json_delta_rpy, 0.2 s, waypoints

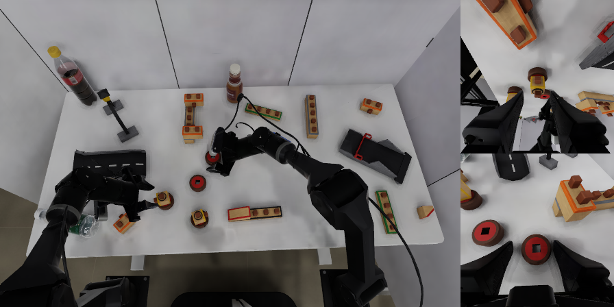R 385 60 17, 10 70 -71, 99 -17 -2, 75. L 240 231 83, 13 -48 -87, 97 26 0, 46. Camera 2 13 852, 43 -1 -90, -2 -100 0

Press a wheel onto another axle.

{"right": {"position": {"x": 2.8, "y": -0.4, "z": 0.5}, "rotation": {"roll": -0.1, "pitch": -1.0, "yaw": -0.2}, "grip": 0.40}, "left": {"position": {"x": 0.0, "y": 0.1, "z": 0.1}, "rotation": {"roll": 0.2, "pitch": -0.1, "yaw": -0.1}, "grip": 0.48}}
